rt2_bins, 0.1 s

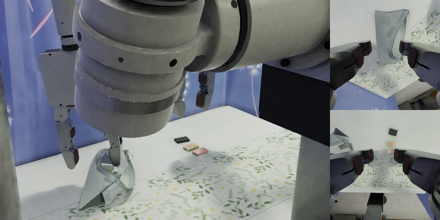R 518 -83 145, 4 0 -100, -1 -100 0, 75. L 525 211 73, -8 -8 -99, -67 -73 11, 100. Camera -342 628 582, 75 -55 -37, -59 -81 0

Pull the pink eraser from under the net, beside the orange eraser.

0 128 128 128 128 128 128 66 128 128 128 128 128 128 19
